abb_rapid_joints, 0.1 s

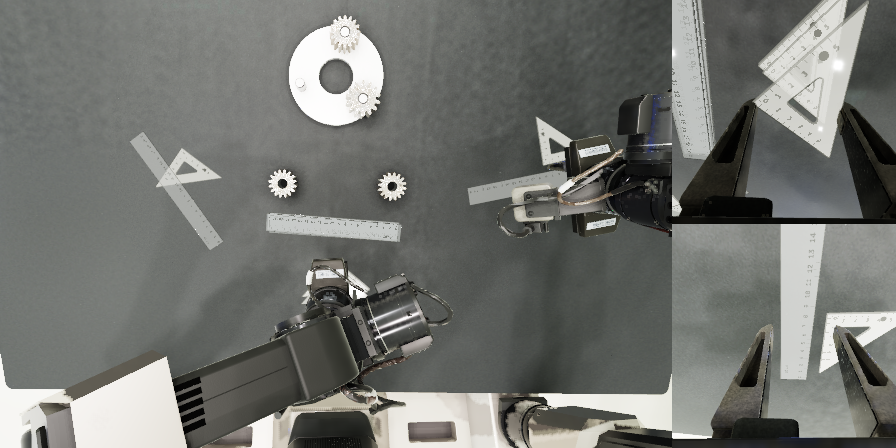R joints 2 95 -85 49 -1 -99, 359 -315 51, -1 0 -100, 98 21 -1, 42. L joints -70 118 -101 58 22 20, 206 3 60, -1 -3 -100, -100 -8 2, 53. Camera 380 -3 563, -16 1 -99, 1 -100 -1
T_ROB_R: MoveAbsJ [2.3,95.0,-85.0,48.6,-0.6,-99.4], vmax, fine, tool0;
T_ROB_R: g_MoveTo 42.1;
T_ROB_L: MoveAbsJ [-69.7,117.7,-100.9,58.5,22.4,20.4], vmax, fine, tool0;
T_ROB_L: g_MoveTo 53.3;

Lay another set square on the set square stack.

T_ROB_R: g_MoveTo 41.5;
T_ROB_L: MoveAbsJ [-69.0,118.1,-99.1,56.2,22.0,21.1], vmax, fine, tool0;
T_ROB_L: g_MoveTo 40.5;
